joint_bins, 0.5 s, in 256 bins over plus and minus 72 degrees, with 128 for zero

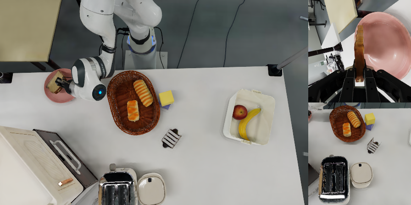R joints -19 -3 -8 -139 -67 121 -139, 363 -374 100, -24 -76 -61, 25 56 -79, 15. Camera 658 117 1150, -21 -1 -98, -4 100 0

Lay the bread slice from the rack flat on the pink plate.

128 128 128 128 128 128 128 129
